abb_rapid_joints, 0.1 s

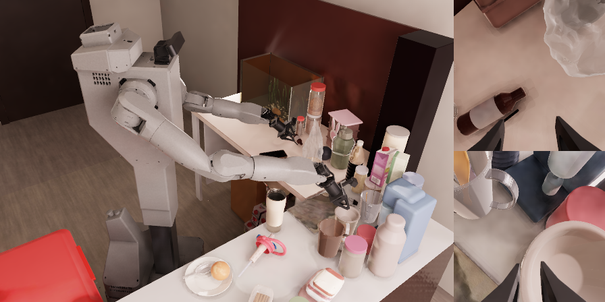R joints -59 -13 60 35 -66 -37 -25, 906 -171 144, 64 -13 -75, -1 -99 16, 19. L joints 12 39 -14 -73 24 30 6, 698 493 74, 76 5 -64, -12 -97 -23, 46. Camera 522 -1536 1341, -9 82 -56, 99 11 0
T_ROB_R: MoveAbsJ [-59.2,-13.4,60.4,35.5,-66.1,-36.7,-25.1], vmax, fine, tool0;
T_ROB_R: g_MoveTo 18.7;
T_ROB_L: MoveAbsJ [12.5,39.4,-13.9,-72.7,24.1,30.1,6.3], vmax, fine, tool0;
T_ROB_L: g_MoveTo 45.8;

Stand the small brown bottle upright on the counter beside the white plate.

T_ROB_R: MoveAbsJ [-59.2,-13.6,60.3,36.1,-66.3,-37.1,-25.5], vmax, fine, tool0;
T_ROB_R: g_MoveTo 13.8;
T_ROB_L: MoveAbsJ [14.7,45.5,-18.1,-73.1,20.8,32.8,12.9], vmax, fine, tool0;
T_ROB_L: g_MoveTo 45.7;
